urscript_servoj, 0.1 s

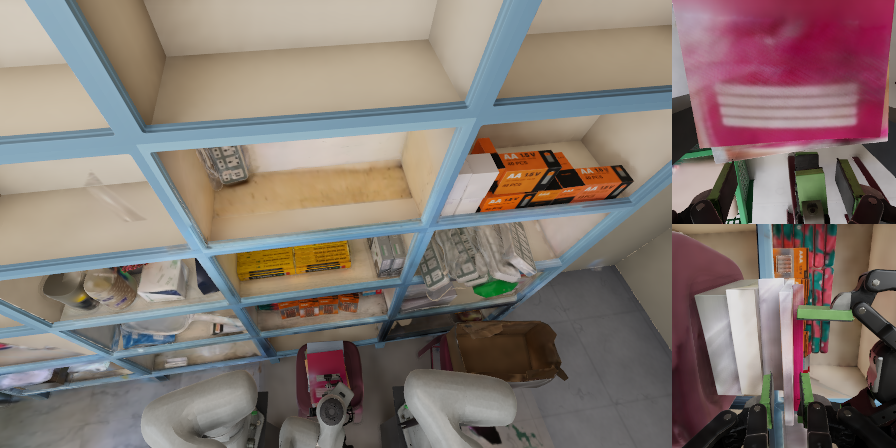R joints -8 -90 157 -111 -17 121 75, 29 -17 -303, 98 18 -7, 7 2 100, 26. L joints 17 -74 -142 -141 -121 141 -23, 38 3 -294, 13 1 -99, 9 -100 0, 88. Camera -108 5 1156, 55 -3 -83, -4 -100 1
servoj([-0.1410, -1.5790, 2.7416, -1.9324, -0.3018, 2.1087, 1.3045]) # right
rq_move(180) # right
servoj([0.3005, -1.2848, -2.4739, -2.4542, -2.1065, 2.4533, -0.3949]) # left
rq_move(0) # left

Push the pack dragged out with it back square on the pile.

servoj([-0.1333, -1.5847, 2.7359, -1.9344, -0.2962, 2.1132, 1.2952]) # right
rq_move(179) # right
servoj([0.3110, -1.3003, -2.4798, -2.4388, -2.0910, 2.4622, -0.4138]) # left
